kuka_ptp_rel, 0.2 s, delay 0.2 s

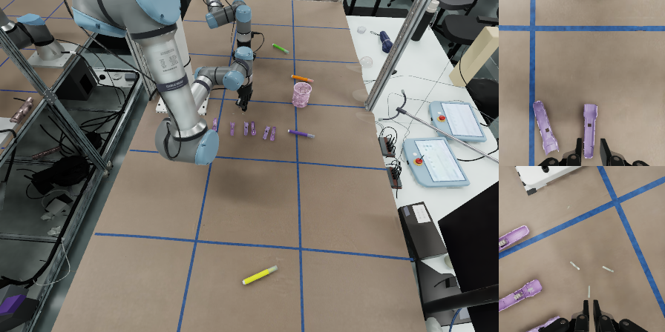R joints 21 -59 102 -90 105 -81, 329 -112 44, 0 0 -100, 43 90 0, 10. L joints -22 -107 -111 -95 -105 -163, 302 216 53, 0 0 -100, 100 -4 0, 27. Camera 419 -1125 1005, -3 56 -83, 100 7 1

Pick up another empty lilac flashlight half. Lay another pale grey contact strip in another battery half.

R: PTP_REL {A1 -0.56, A2 -0.09, A3 -1.10, A4 1.32, A5 -0.39, A6 0.89}
R: GRIP(10.5)
L: PTP_REL {A1 0.17, A2 0.35, A3 1.36, A4 -1.78, A5 0.12, A6 -0.02}
L: GRIP(27.0)
